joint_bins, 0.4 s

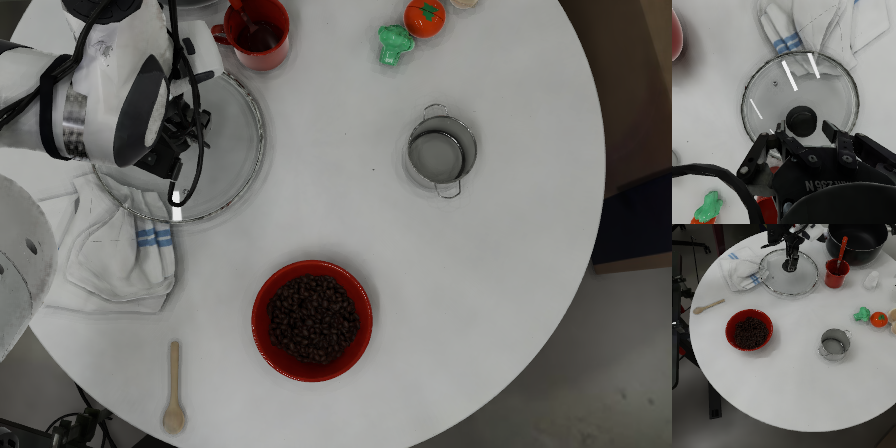R joints 6 42 1 -97 0 132 12, 641 89 67, -12 2 -99, 9 100 1, 64. Camera 478 -192 979, 12 3 -99, 30 -95 1

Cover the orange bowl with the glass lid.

128 128 128 128 128 128 128 194
